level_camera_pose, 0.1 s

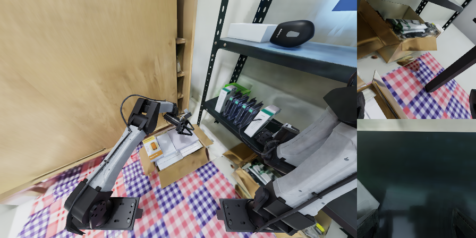R 483 445 298, 61 42 68, 70 12 -70, 69. L 79 507 386, 84 28 -45, -25 -54 -80, 98. Camera 863, 0 72 70, 100 0 0
R621611324561542568570512430069 L520627346584528455475446420098

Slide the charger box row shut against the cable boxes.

R620612324559543568570512430070
